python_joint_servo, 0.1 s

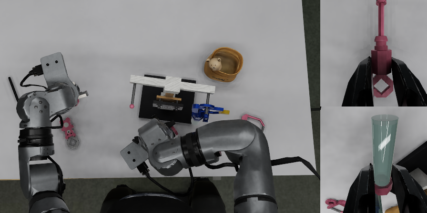R joints -78 -14 93 -9 -6 70 62, 216 -8 54, 10 -11 -99, 83 56 2, 21. L joints -43 34 -1 26 -82 71 59, 333 215 48, 32 8 -94, 31 -95 2, 22. Camera 109 0 1028, 18 0 -98, -1 -100 0
right.servo_j([-1.357, -0.243, 1.631, -0.157, -0.100, 1.219, 1.076])
right.gripper.move(0.021)
left.servo_j([-0.750, 0.593, -0.012, 0.449, -1.432, 1.241, 1.024])
left.gripper.move(0.022)

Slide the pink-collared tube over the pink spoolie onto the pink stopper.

right.servo_j([-1.304, -0.470, 1.393, -0.378, -0.007, 1.053, 1.107])
right.gripper.move(0.000)
left.gripper.move(0.000)
